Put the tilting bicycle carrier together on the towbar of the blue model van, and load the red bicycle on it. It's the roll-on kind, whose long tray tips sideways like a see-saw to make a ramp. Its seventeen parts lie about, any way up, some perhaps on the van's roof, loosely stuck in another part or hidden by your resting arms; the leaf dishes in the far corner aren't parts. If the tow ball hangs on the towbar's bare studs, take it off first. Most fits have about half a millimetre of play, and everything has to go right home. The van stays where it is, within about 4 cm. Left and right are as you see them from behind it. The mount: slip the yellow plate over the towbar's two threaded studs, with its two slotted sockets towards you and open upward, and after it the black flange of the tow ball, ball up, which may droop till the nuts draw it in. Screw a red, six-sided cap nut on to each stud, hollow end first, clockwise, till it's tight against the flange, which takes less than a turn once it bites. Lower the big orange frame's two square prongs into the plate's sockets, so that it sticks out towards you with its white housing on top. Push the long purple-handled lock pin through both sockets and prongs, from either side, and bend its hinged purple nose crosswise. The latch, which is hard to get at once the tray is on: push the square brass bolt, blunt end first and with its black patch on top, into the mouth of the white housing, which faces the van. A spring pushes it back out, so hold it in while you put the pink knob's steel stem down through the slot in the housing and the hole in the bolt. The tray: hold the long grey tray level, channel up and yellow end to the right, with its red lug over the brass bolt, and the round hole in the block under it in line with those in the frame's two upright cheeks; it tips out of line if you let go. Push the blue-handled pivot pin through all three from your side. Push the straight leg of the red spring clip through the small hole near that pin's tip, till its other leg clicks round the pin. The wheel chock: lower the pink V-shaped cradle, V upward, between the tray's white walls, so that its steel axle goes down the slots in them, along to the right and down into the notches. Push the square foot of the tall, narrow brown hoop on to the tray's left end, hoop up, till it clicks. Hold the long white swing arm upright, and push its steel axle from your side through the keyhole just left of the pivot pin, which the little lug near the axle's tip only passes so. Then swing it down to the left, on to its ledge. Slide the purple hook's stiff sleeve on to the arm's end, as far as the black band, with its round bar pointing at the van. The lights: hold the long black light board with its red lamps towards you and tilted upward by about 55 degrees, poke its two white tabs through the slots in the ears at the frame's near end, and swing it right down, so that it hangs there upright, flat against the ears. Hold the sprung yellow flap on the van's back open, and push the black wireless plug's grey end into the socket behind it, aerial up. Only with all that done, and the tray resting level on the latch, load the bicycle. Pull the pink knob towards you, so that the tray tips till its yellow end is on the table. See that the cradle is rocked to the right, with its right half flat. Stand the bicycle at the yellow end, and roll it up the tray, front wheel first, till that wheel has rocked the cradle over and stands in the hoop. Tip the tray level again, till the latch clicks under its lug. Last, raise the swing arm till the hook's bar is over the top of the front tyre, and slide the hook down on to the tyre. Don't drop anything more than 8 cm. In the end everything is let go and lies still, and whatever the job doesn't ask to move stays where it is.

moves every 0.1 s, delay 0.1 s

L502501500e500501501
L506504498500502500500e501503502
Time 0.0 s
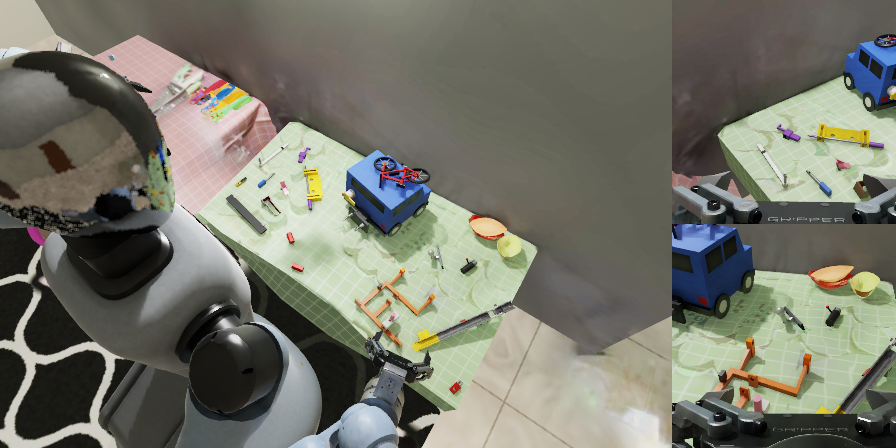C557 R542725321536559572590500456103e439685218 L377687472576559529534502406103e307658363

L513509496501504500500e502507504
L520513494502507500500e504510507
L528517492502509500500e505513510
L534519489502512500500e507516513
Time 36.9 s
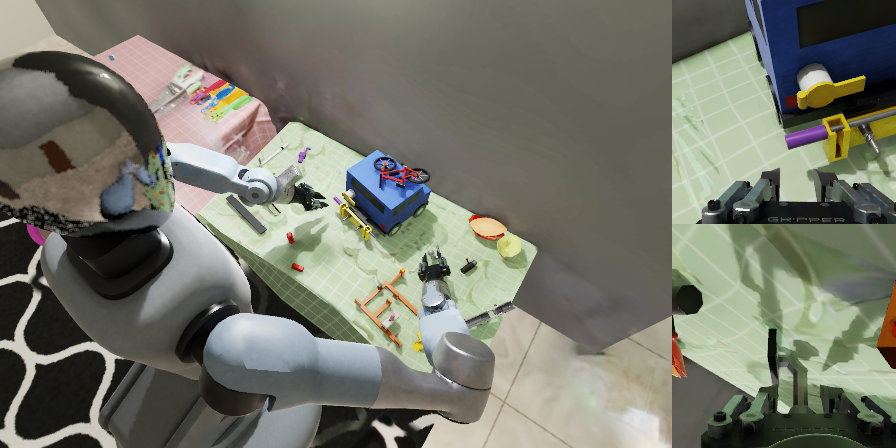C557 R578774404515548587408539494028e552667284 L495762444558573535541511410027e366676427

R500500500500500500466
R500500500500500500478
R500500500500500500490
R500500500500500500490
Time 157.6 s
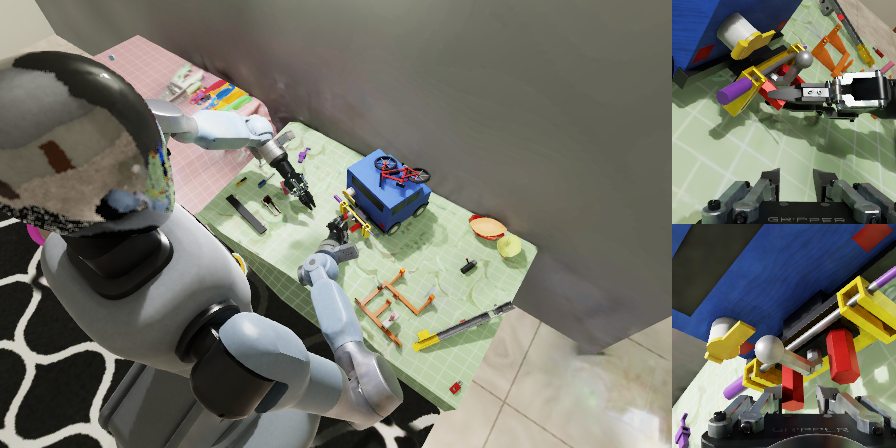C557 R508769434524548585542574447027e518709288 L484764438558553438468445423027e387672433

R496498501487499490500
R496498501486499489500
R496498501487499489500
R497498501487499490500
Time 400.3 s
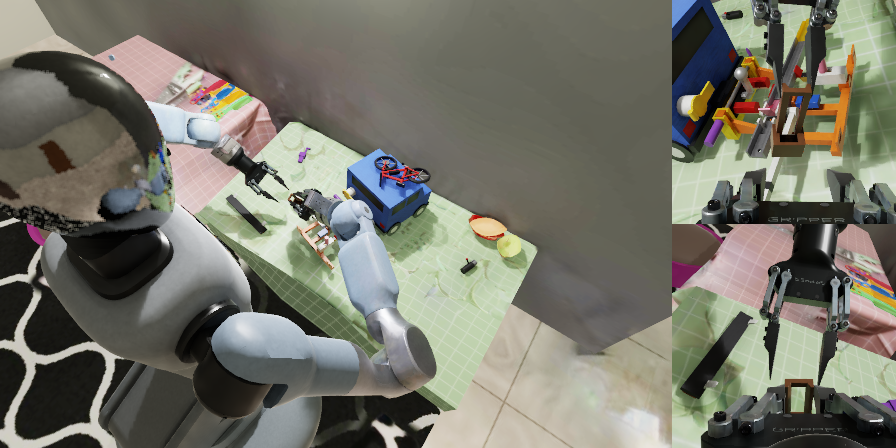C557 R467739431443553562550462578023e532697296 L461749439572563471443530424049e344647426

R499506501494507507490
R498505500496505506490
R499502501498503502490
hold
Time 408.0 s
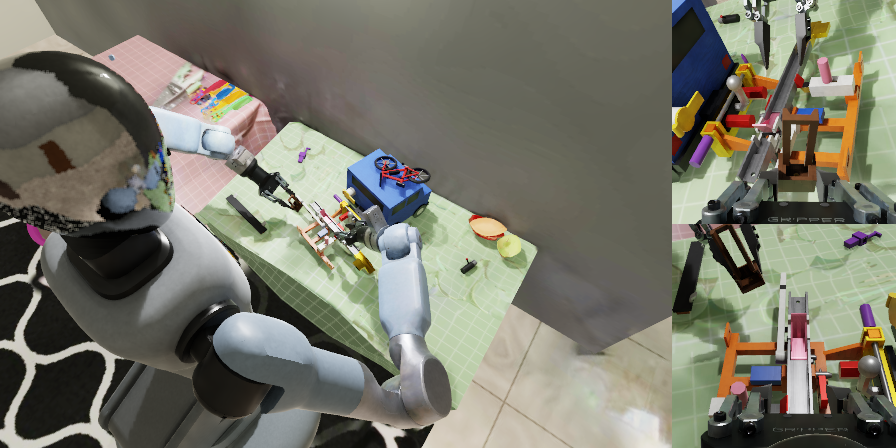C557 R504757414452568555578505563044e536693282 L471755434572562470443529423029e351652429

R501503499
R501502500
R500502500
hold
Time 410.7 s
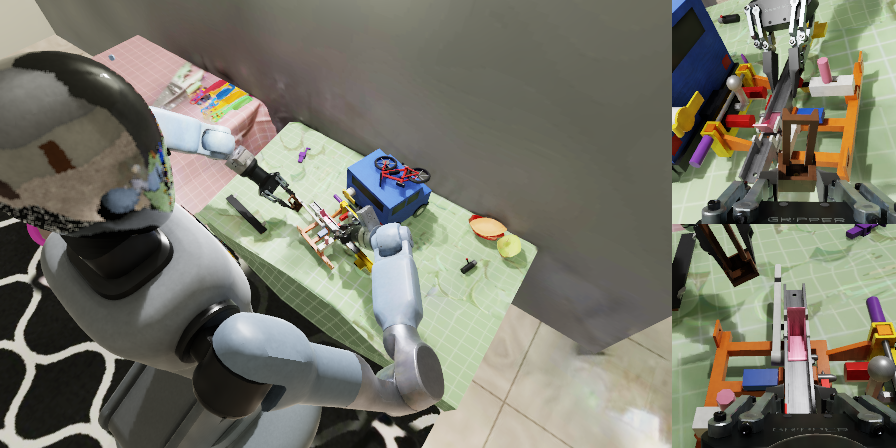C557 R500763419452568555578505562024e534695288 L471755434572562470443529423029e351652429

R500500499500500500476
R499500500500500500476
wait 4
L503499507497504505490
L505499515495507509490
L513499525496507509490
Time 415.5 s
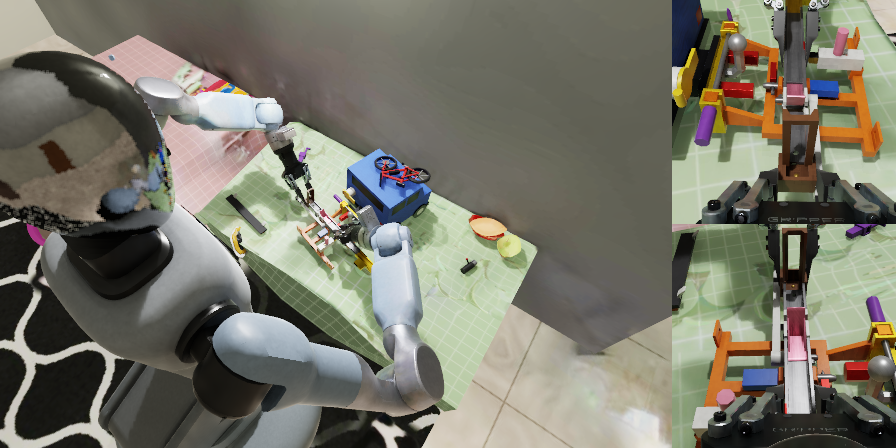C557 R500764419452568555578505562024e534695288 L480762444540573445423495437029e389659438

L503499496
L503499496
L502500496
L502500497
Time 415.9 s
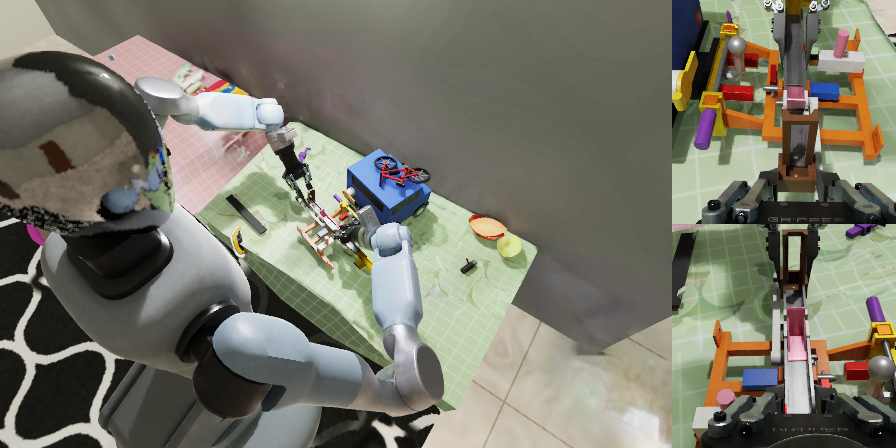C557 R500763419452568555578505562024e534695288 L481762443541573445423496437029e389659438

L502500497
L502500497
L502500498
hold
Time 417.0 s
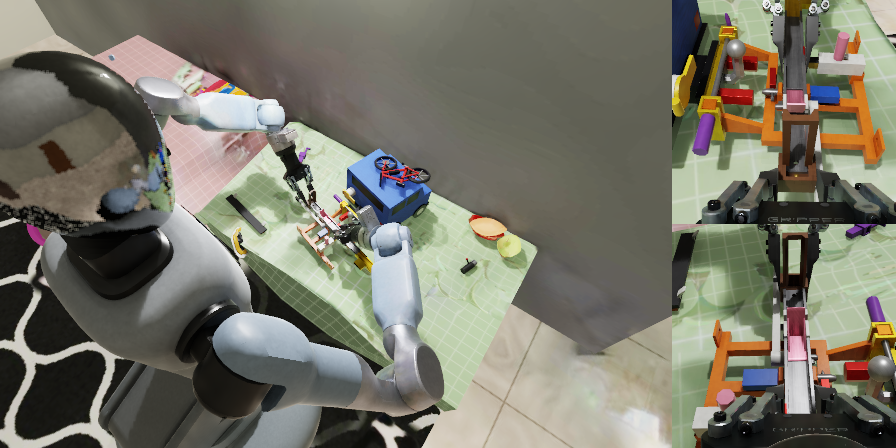C557 R500764419452568555578505562024e534695288 L482763442540573445422496437029e389659438

R498500503 L503500495
R498500503 L503500495499500499490
R497500504 L503500496
R497500504 L503500495
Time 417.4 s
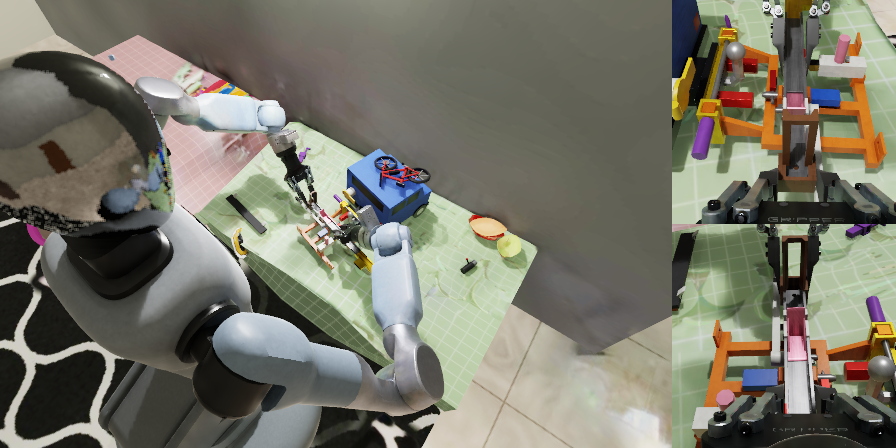C557 R500764419452568555578505562024e534695288 L482763441541573445423496437029e389659438

R496500504 L503500495499500499490
R496500505 L503500495
R496500505e502497504 L502500496
R496500504e502497504 L502499497
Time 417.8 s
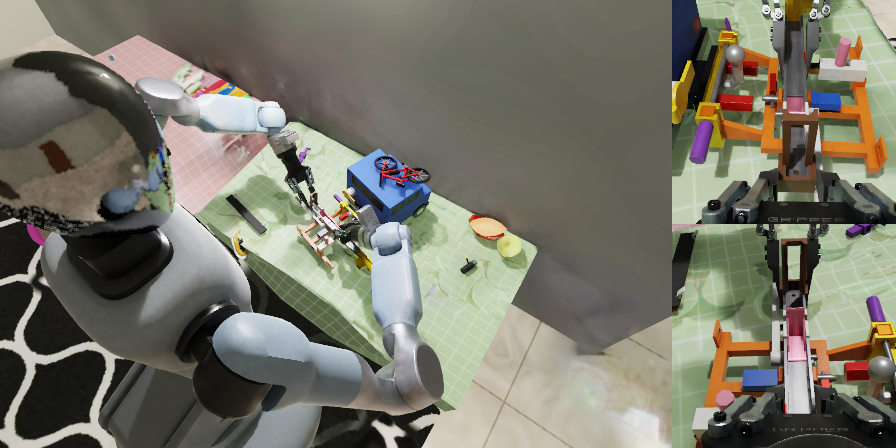C557 R500764419452569555578505562024e535695289 L483763440541572445423496437029e389660438

R497500504 L502499497
R497500504 L502499497
R497500504 L502499497
R497500504 L502499497
R497500504 L501500497
R497500504 L501500497
R497500504 L501500498
R497500504 L501500497
R497500504 L501499497
R497500504 L501499498
R497500504 L501500498
R498500502 L500500498
R500500500 L500499499
R500500500 L499499500
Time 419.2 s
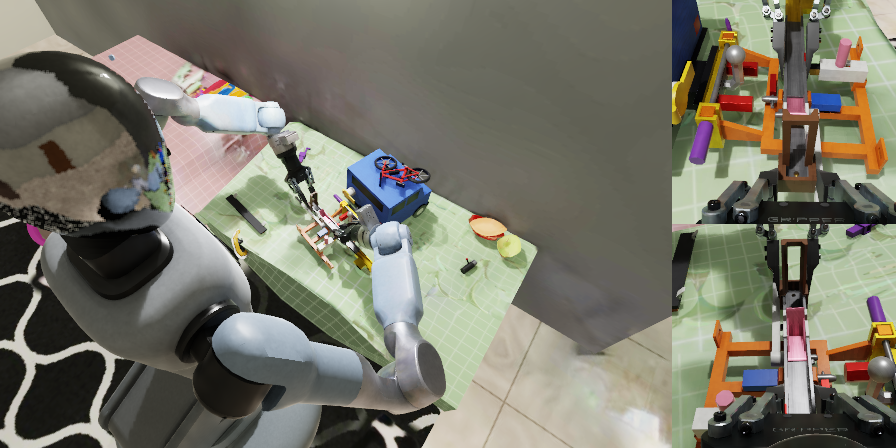C557 R500764419452568555578505562024e535695289 L483763440541572445423496437029e389660438

L500500500
hold
hold
hold
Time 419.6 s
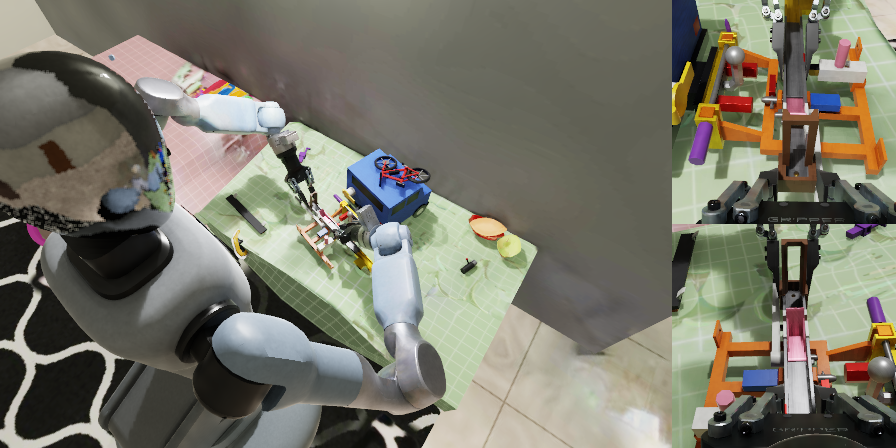C557 R500764419452568555578505562024e535695289 L483763440542572445423496437029e389660438

L500500500500500500514
L500500500500500500508
L500500500500500500506
L498500503
L498500503
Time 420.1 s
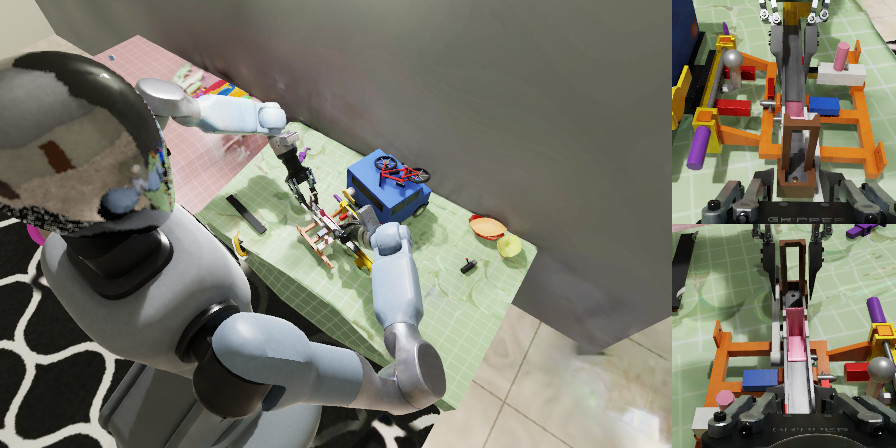C557 R500764419452568555578505562024e535695289 L483763439542572444422496437037e390660438

L498500503
L499500502
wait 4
R500500500499500500514
R500500500499500500510
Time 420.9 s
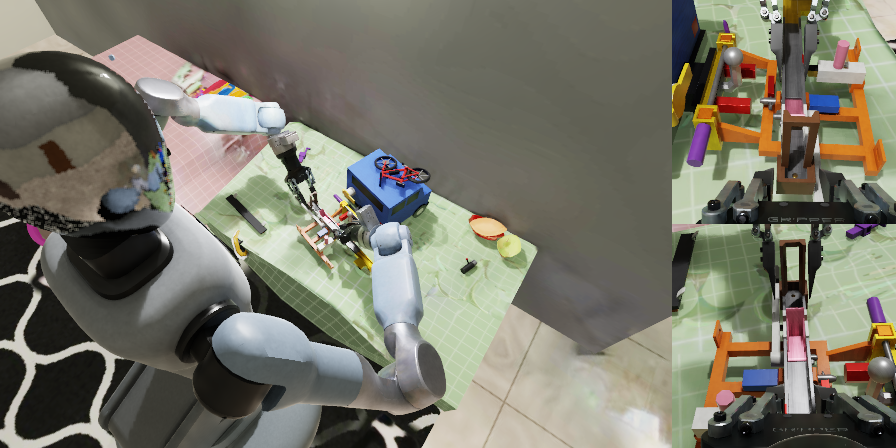C557 R500764419452568555578505562024e535695289 L483763440542572444423496437037e389660438

R500500500500500500508
R503499500
R503499500
R503499501
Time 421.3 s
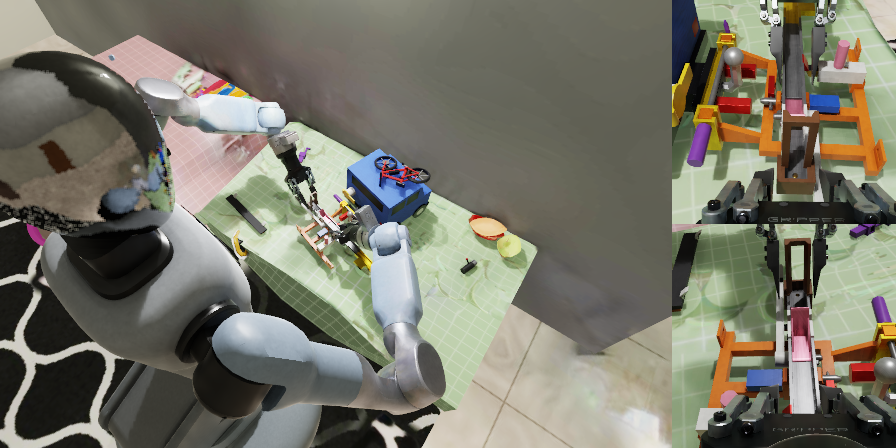C557 R499764419452568555578505562032e535695289 L483763440542572444423496437037e389659438

R502499501
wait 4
L496494505
L492487510
L491484514
L492483513
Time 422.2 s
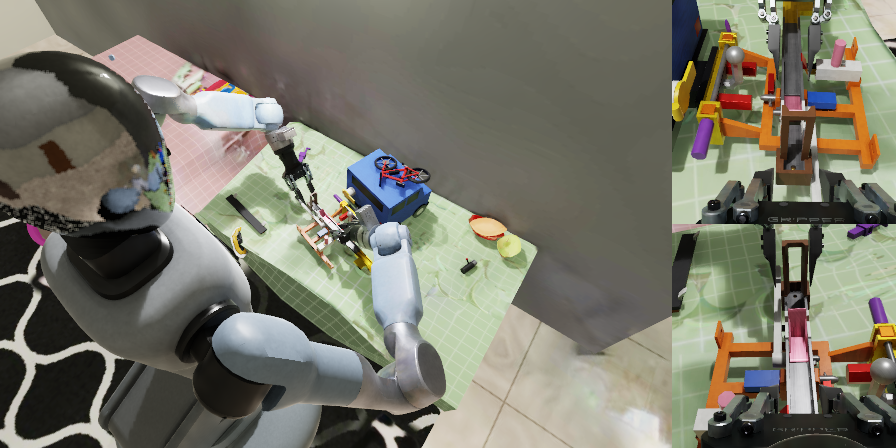C557 R499764419452568555578505562032e535695289 L480759443541572445423496437037e386658438

L494485512501492499500
L496487512501483498500
L494491509500482497500
L495494507500483496500
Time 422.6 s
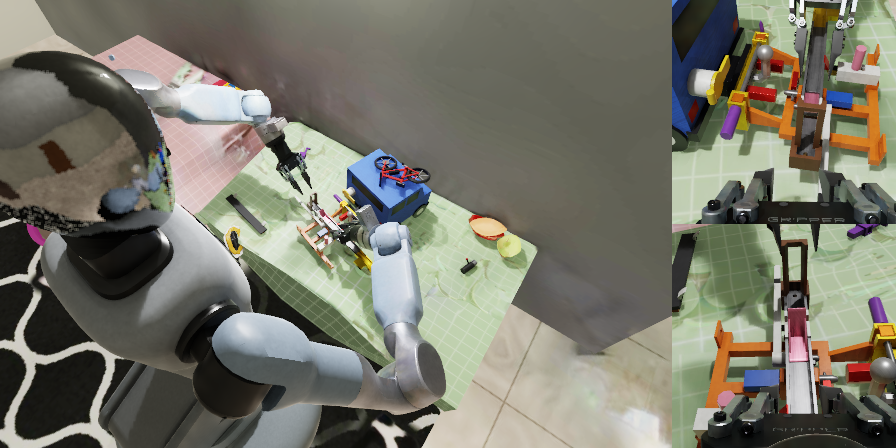C557 R499764419452568555578505562032e535695289 L478754450553572456437499423037e375654437

L495498509500483497500
L494501509499483497500
L496501510499483497500
L494504510500482498500
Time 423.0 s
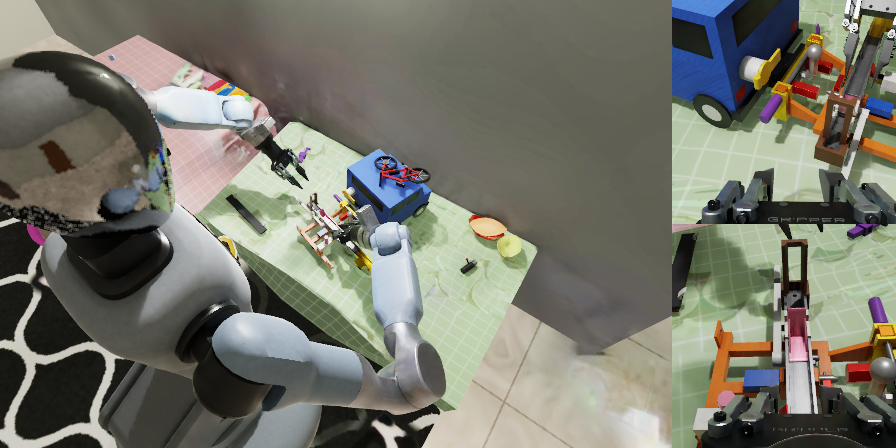C557 R499764419452568555578505562032e535695289 L476754456566570472460502409037e363652434

L495504510500482497500
L494505508499483497500
L494506510500483498500
L495505510500482498500
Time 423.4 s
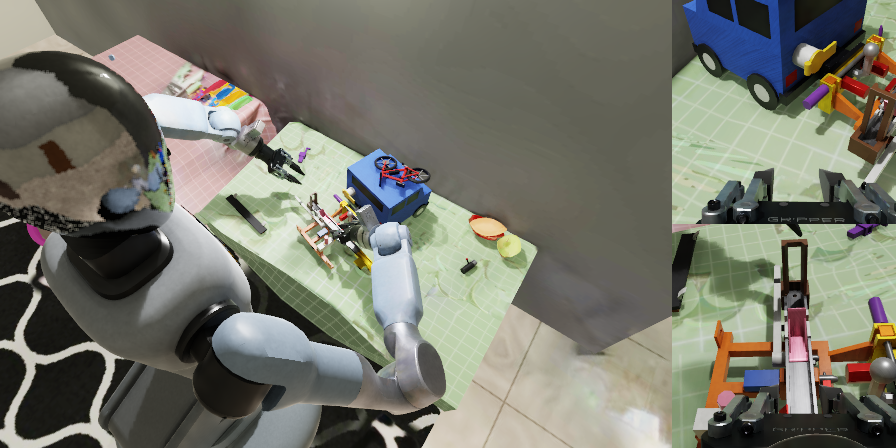C557 R499764419452568555578505562032e535695289 L474755463574567493486505401037e355652431

L496506509499482497500
L496507509500483497500
L495508509500483497500
L496507509499482497500
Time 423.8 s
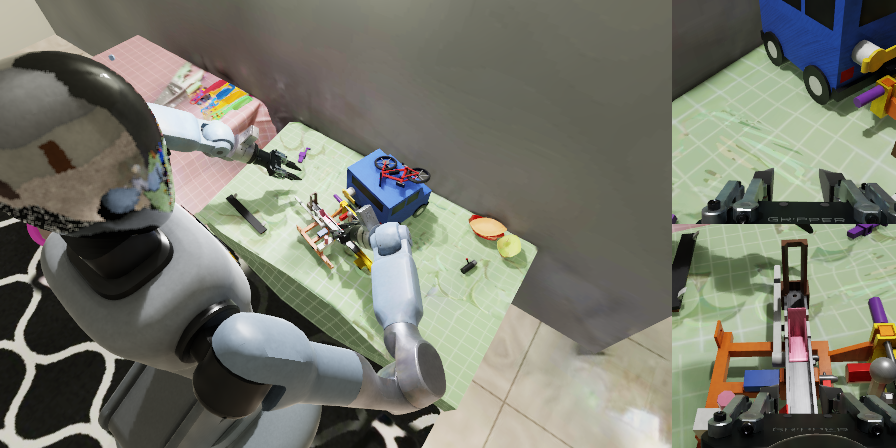C557 R499764419452568555578505562032e535695289 L472757470576564514514506401037e351653429

L496508509500482497500
L497508509500483497500
L497509508499483497500
L498508509500482497500e502515497
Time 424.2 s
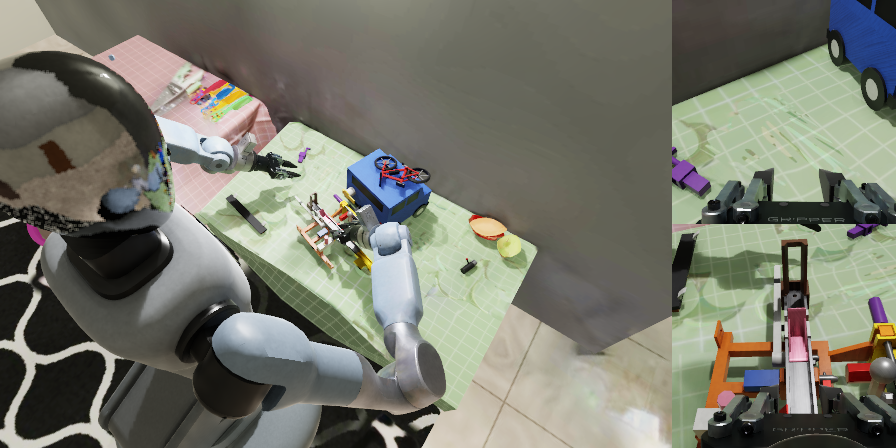C557 R499764419452568555578505562032e535695289 L469760477570560538544505411037e350657428

L499509508500483497500e504518497
L499510507499483497500
L498510509500482497500
L499510509500482497500
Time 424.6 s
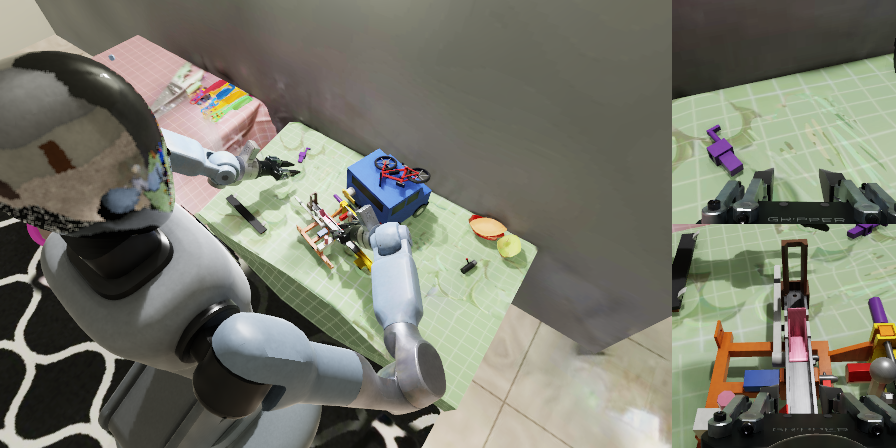C557 R499764419452568555578505562032e535695289 L467763482561557555565505424037e353663427

L499511508499483497500
L499511510500482497500
L498512511500482497500
L499512509500482497500
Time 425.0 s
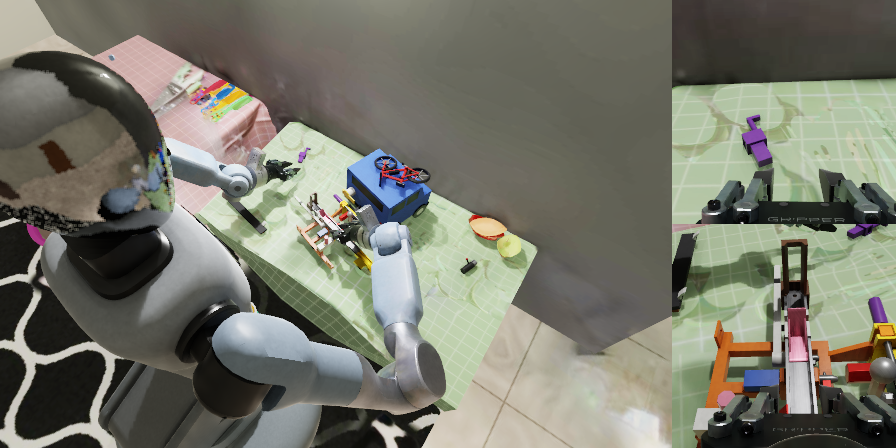C557 R499764419452568555578505562032e535695289 L467767487547555569583501444037e359670428

L499508507500489498500
L501508504500491498500
L497508508500488498500
L501509504500490498500
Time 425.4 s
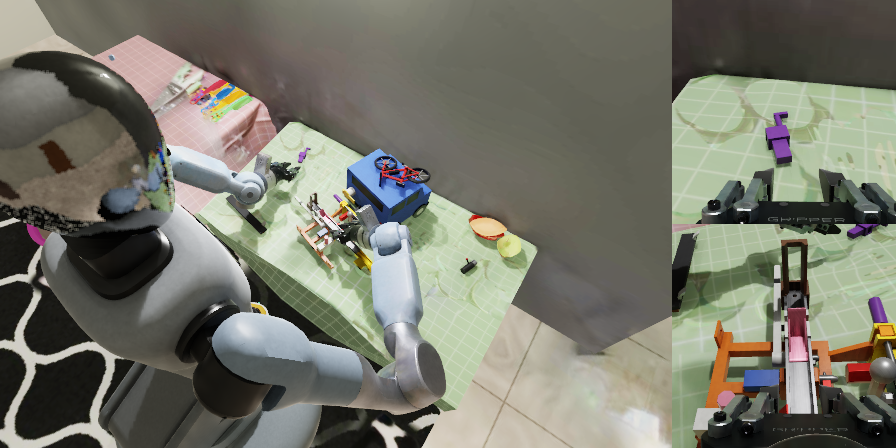C557 R499764419452568555578505562032e535695289 L466770490535553577591499459037e366676427

L500505504500494499500
L499506503500495500500
L499506503500493499500
L501507502500493498500
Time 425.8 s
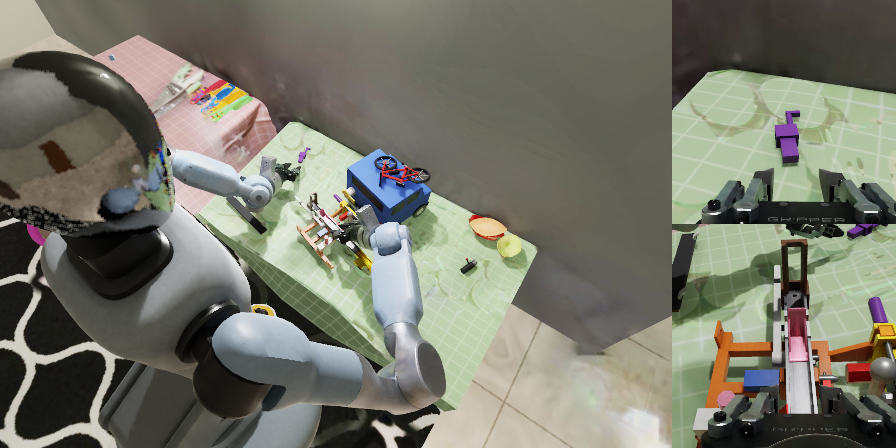C557 R499764419452568555578505562032e535695289 L465771492528552580595498468037e371680426

L500507503500493499500
L499507503500493499500
L500505502499495499500
L499504500
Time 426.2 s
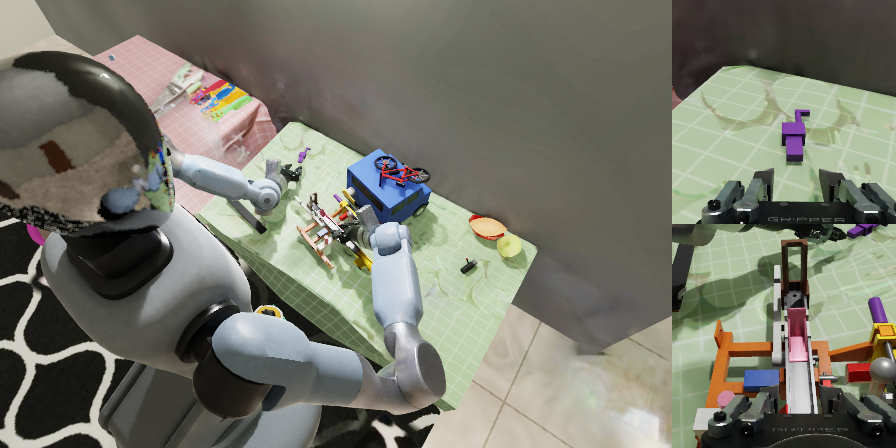C557 R499764419452568555578505562032e535695289 L466773493522552583597497476037e375683426

L500502500
L501502499
L500502499
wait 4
L503500510
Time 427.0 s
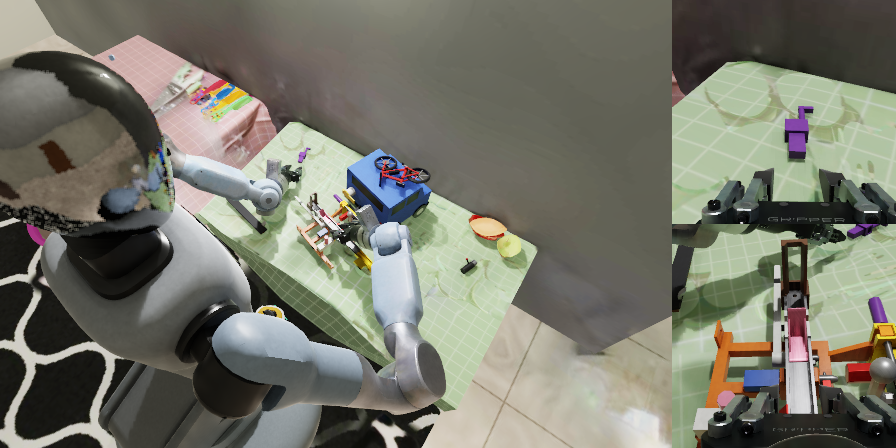C557 R499764419452568555578505562032e535695289 L465774493521552583597497477037e376684426

L505500519501499501500
L505497522
L504497513
L502500510
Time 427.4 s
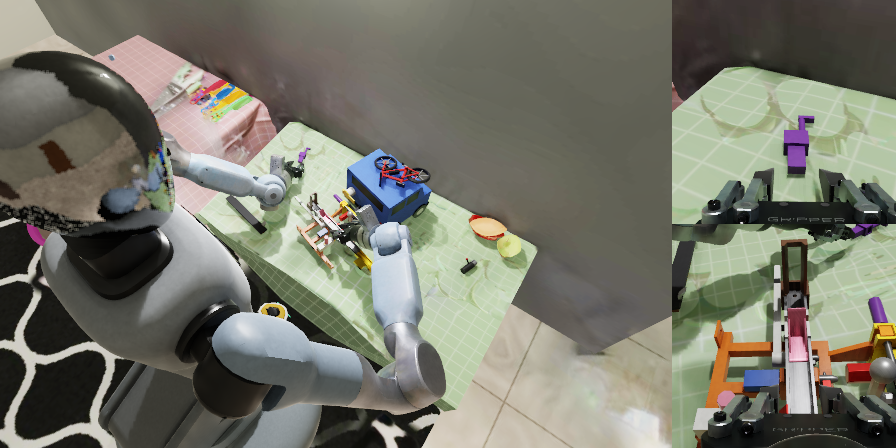C557 R499764419452568555578505562032e535695289 L467774499520552583598498478037e378684426

L503504509
L503503510
L501501507
L501500506
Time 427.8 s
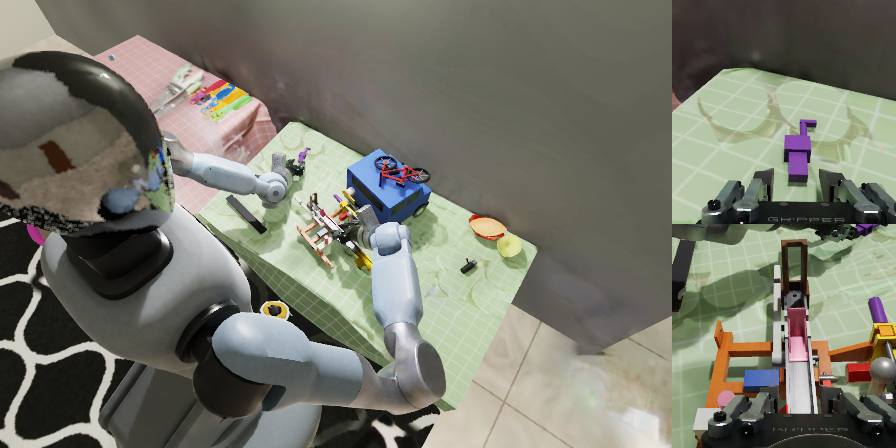C557 R499764419452568555578505562032e535695289 L467775502520552583598498478037e380685426

L503502505
L503502506
L502501506
L501501506
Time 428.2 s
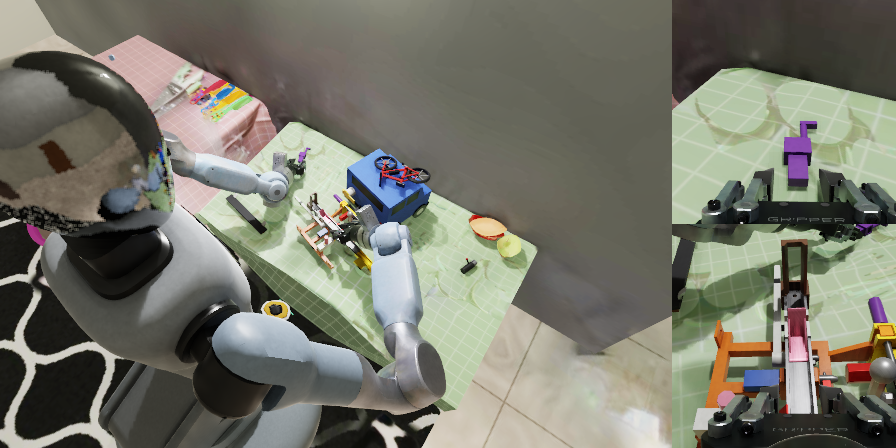C557 R499764419452568555578505562032e535695289 L468777504520552583598498478037e381685425

L502501505
L502500503
L501499501
L501498501
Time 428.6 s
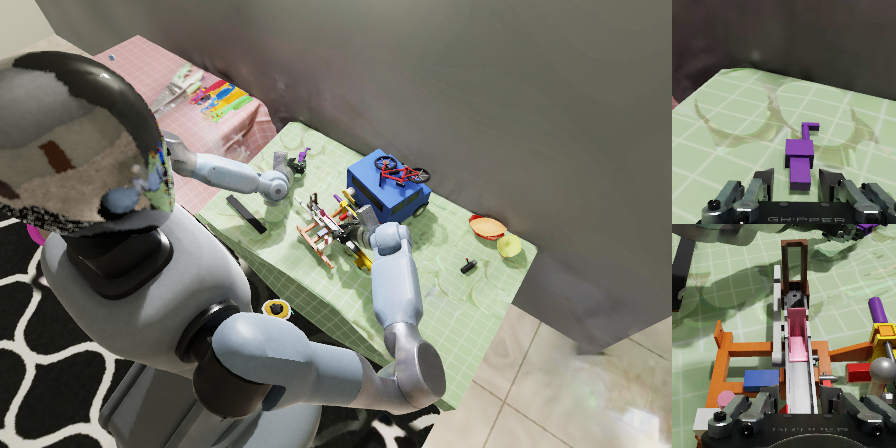C557 R499764419452568555578505562032e535695289 L468777505520552583598498478037e382686425

L501498501
L501499500
hold
hold
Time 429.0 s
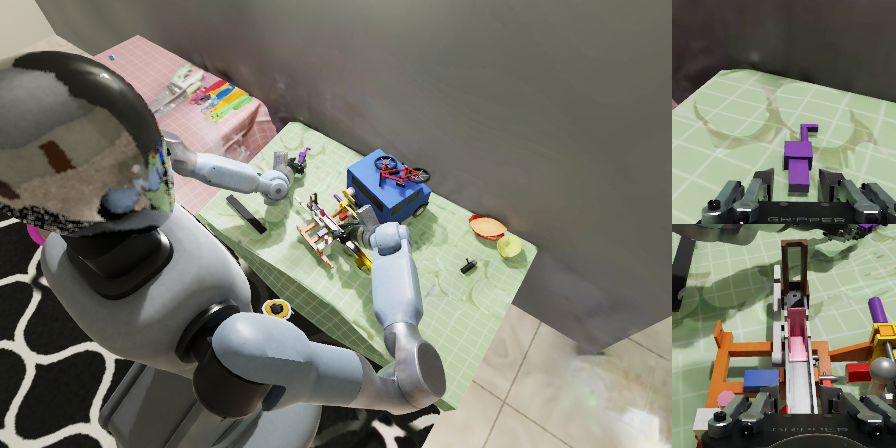C557 R499764419452568555578505562032e535695289 L468777505520552583598498478037e382685425

hold
L500500500500500501463
L500500500500500501464
L500499501500500500476
L500500500500500500486
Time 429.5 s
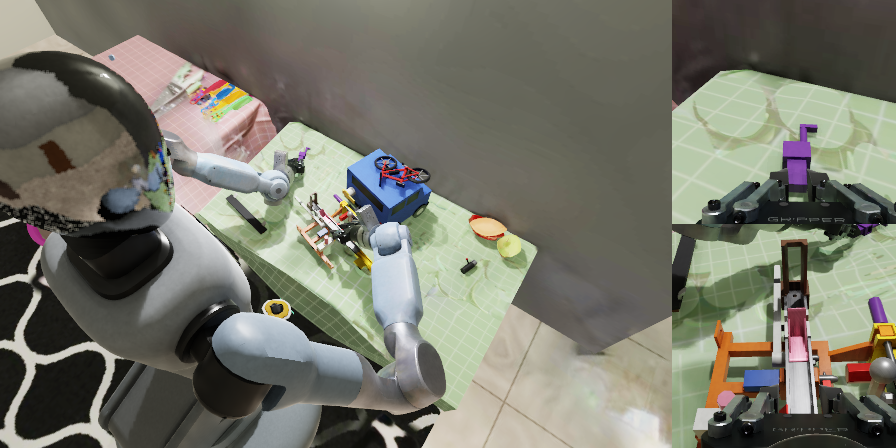C557 R499764419452568555578505562032e535695289 L468777505520552583598498478015e382685426

L500500500500500500486
L500501500500500500486
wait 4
L500490500
L500480500
L496472484500508500490
L492471465500515500490
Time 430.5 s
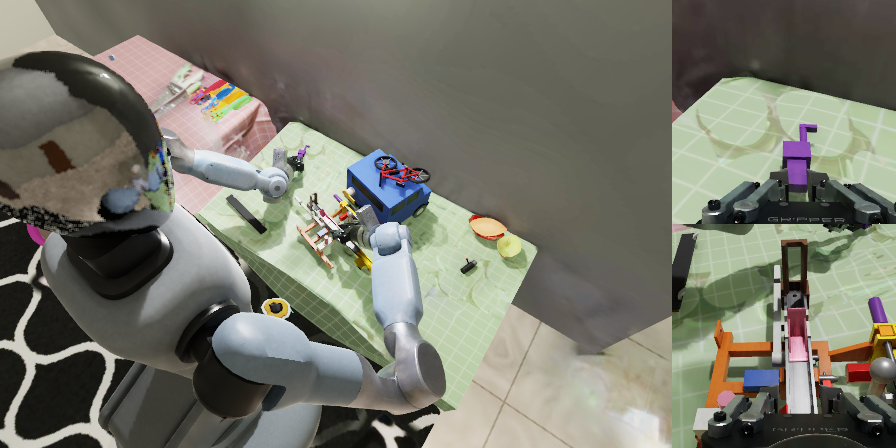C557 R499764419452568555578505562032e535695289 L467768501525551582596499471015e374680427

L489481459500516501490
L493489458499514500490
L493492462499512500490
L491493465499512501490
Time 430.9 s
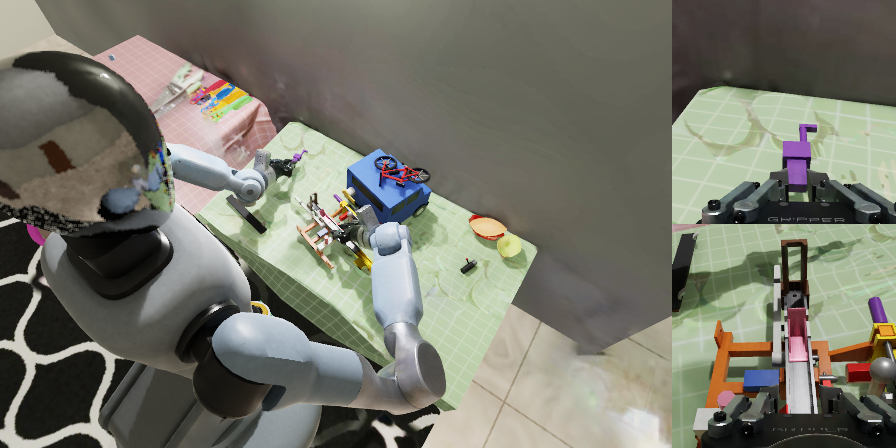C557 R499764419452568555578505562032e535695289 L464764488539552576589499455015e361672427

L491495463499513501490
L490496465500512500490
L490498464500512500490
L491499463500512501490
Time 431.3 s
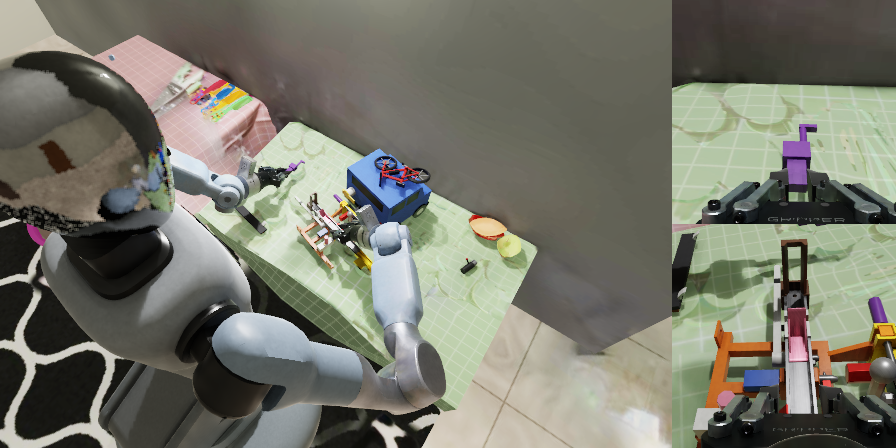C557 R499764419452568555578505562032e535695289 L461761474552552568579499439015e351666425

L490500464499511501490
L494505468499511500490
L495508474500510500490
L495510479500508501490
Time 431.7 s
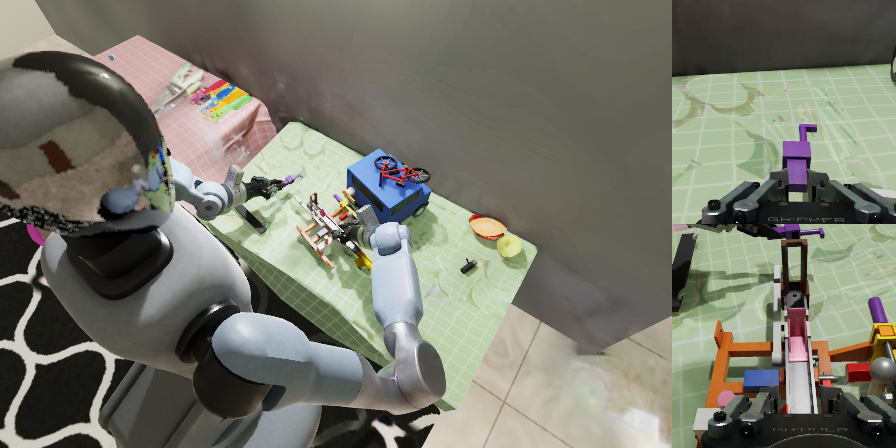C557 R499764419452568555578505562032e535695289 L459763461562552558569500427015e346662423

L496508484500506501490
L498505490500504500490
L500503493
L502502495
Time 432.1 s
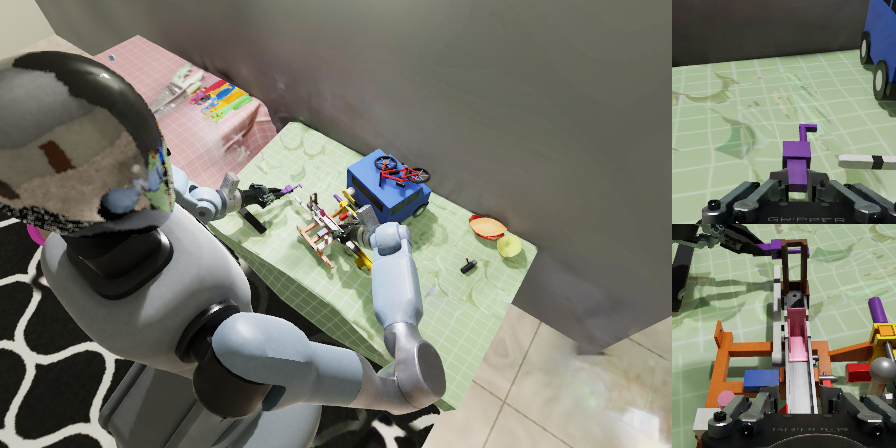C557 R499764419452568555578505562032e535695289 L458765456566552555564500423015e345662423

L504501494
L505501493
L504501494500501501490
L504501494
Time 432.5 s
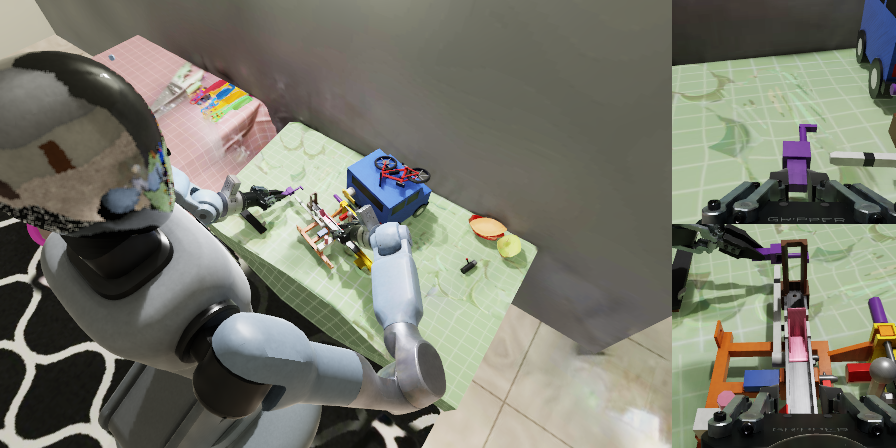C557 R499764419452568555578505562032e535695289 L460766454566553554564500423015e346664423

L504500495e499505497
L504500495e499505497
L502500497
hold
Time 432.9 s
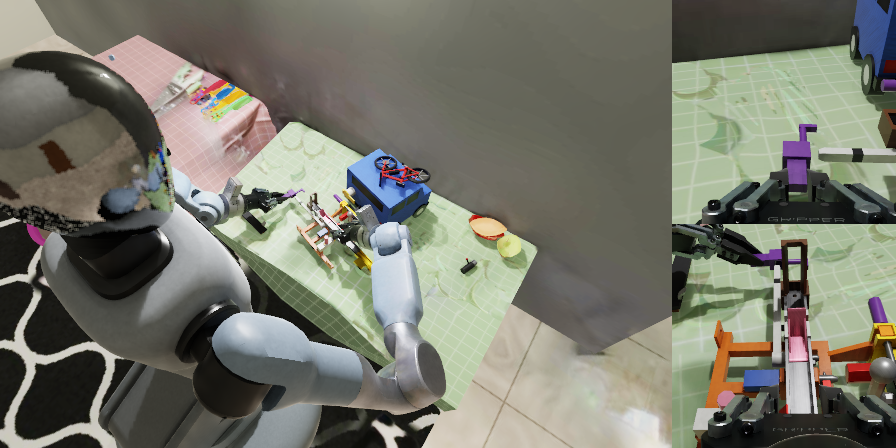C557 R499764419452568555578505562032e535695289 L461766452566553554563500423015e346665422

hold
hold
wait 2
R500500500500500500467
R500500500500500500467
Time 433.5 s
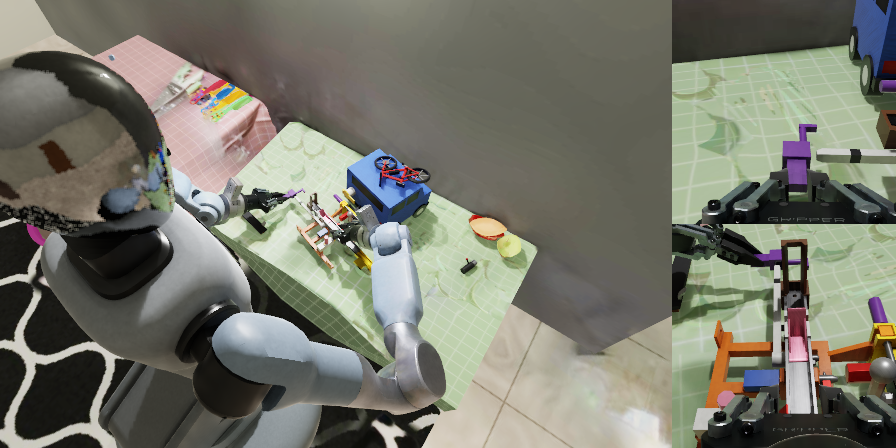C557 R499764419452568555578505562024e535694289 L461766452566553554563500423015e346665422

R499500500499499500477
R499500500499499500477
R499500499500500500477
R499500499
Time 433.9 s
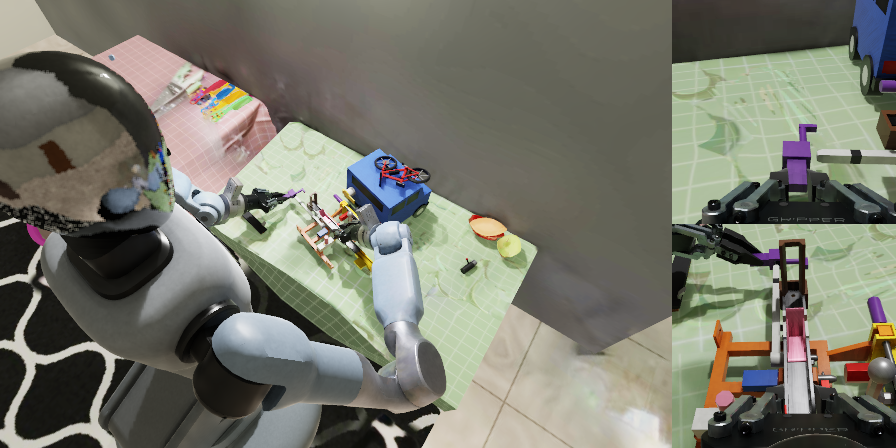C557 R500764419452569555578505562024e535694289 L461766452566553554563500423015e346665422

hold
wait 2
L499499499
L499499498500501500490
L499499498
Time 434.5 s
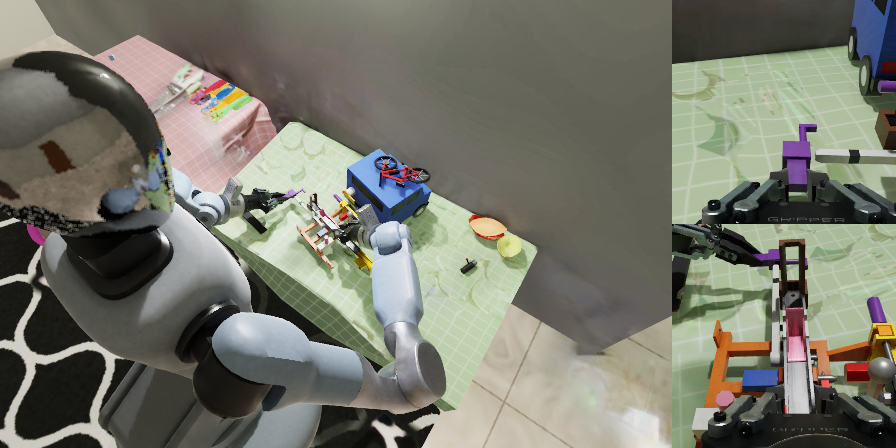C557 R500764419452569555578505562024e535694289 L461765452566552554563500422015e346665422

L498500499
L500500497
L501501497
L502501496
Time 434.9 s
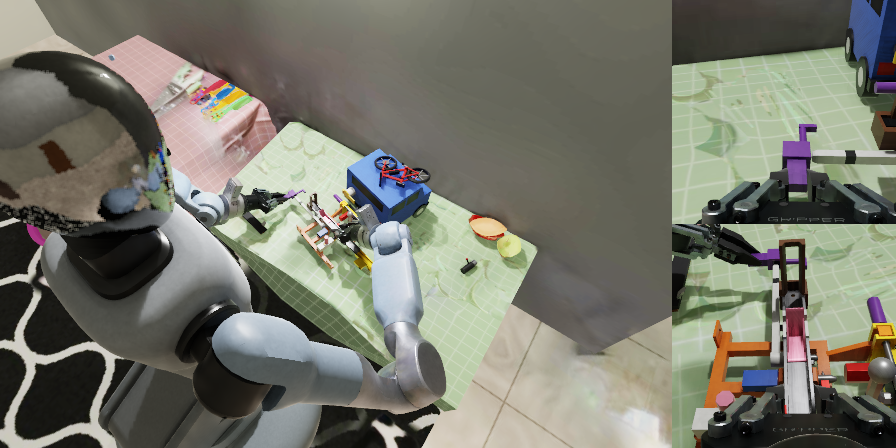C557 R500764419452569555578505562024e535694289 L462765451566552554563500422015e346665422

L502501495
L502501495
L502501496
L502501496
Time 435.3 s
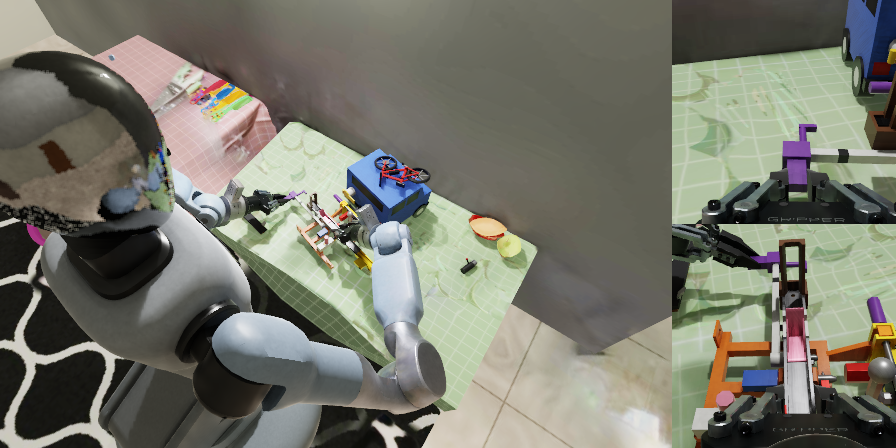C557 R500763419452569555578505562024e535694289 L463765450566552554563500422015e347666423

L502501496
L502501495
L502501495
L502501495
